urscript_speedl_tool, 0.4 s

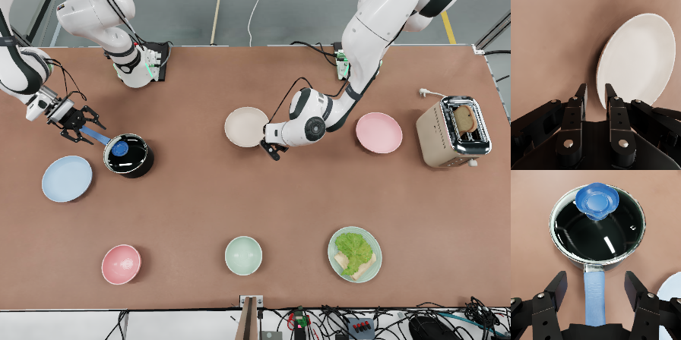R -616 908 453, 55 78 -30, -49 1 -87, 70. L 54 969 466, -34 88 33, -65 -47 60, 26. Camera 1035, 0 95 32, 100 0 0

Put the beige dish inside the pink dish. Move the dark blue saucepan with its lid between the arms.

speedl(in_tool([0.004, 0.002, 0.007, 0.00, 0.07, 0.00]), a=5) # right
rq_move(50) # right
speedl(in_tool([0.001, 0.000, -0.001, 0.00, 0.00, 0.00]), a=5) # left
rq_move(180) # left
